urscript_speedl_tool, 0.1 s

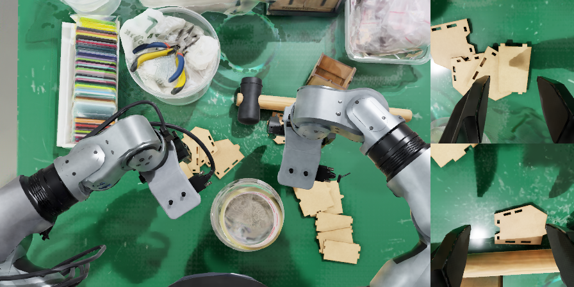R 128 705 130, 2 100 -2, -98 2 22, 64. L -66 703 81, 19 98 -7, -85 13 -51, 42. Camera 742, 0 99 16, 100 0 0

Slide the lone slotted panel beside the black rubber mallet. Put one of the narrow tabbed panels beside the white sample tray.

speedl(in_tool([-0.004, -0.002, 0.001, 0.00, 0.00, 0.00]), a=5) # right
rq_move(58) # right
speedl(in_tool([0.004, 0.000, -0.003, -0.01, 0.02, 0.02]), a=5) # left
rq_move(126) # left
